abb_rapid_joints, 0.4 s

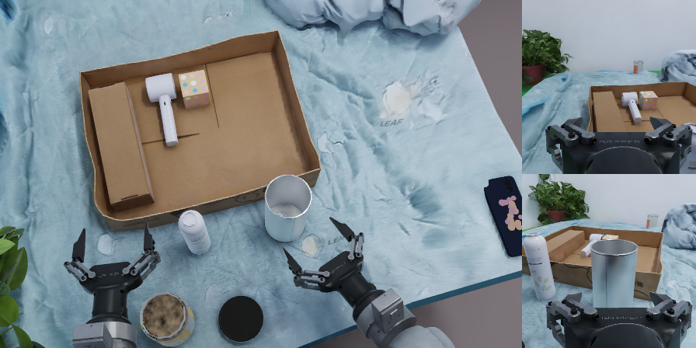R joints -114 76 18 124 -1 -4 0, 341 -108 97, 91 27 -33, 29 -96 0, 102. L joints 109 -73 -34 -130 -16 14 -1, 424 208 179, 95 -17 -25, -17 -98 1, 102. Camera 93 53 1023, 38 -11 -92, -29 -96 0
T_ROB_R: MoveAbsJ [-114.2,76.3,17.6,123.6,-1.3,-4.1,0.1], vmax, fine, tool0;
T_ROB_R: g_MoveTo 101.8;
T_ROB_L: MoveAbsJ [108.8,-72.6,-33.8,-130.1,-15.7,14.5,-0.8], vmax, fine, tool0;
T_ROB_L: g_MoveTo 101.8;

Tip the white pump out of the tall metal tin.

T_ROB_R: MoveAbsJ [-106.4,76.5,14.9,119.4,-0.1,-7.4,1.8], vmax, fine, tool0;
